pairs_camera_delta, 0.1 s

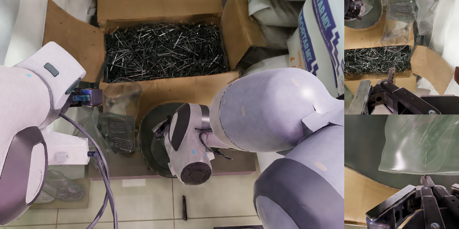R -7 16 927, -17 -33 93, -92 39 -3, 2. L -209 -37 582, -3 -9 100, -100 2 -2, 88. Camera 1030, 1 -37 -93

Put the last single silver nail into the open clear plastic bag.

R: position x=+1 y=+3 z=+0 rotation rx=-0.1 ry=+0.1 rz=+0.0 grip=-2 | L: grip=+1
